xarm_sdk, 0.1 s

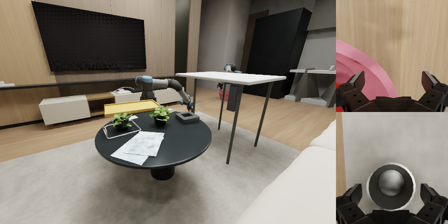R -186 -14 67, 3 30 -95, 100 -9 0, 85. L -689 1307 242, -50 -2 -87, -87 -1 50, 85. Camera 1373 -1480 838, -79 51 -34, 55 84 0
right.set_servo_cartesian([-185.7, -14.1, 67.0, -179.9, -17.4, 84.9])
right.set_gripper_position(848)
left.set_servo_cartesian([-689.3, 1307.1, 242.0, 150.0, -0.8, -88.7])
left.set_gripper_position(847)

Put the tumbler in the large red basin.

right.set_servo_cartesian([-186.2, -11.6, 70.8, -179.9, -17.6, 84.8])
right.set_gripper_position(850)
left.set_servo_cartesian([-689.4, 1307.2, 242.1, 150.0, -0.8, -88.7])
left.set_gripper_position(849)
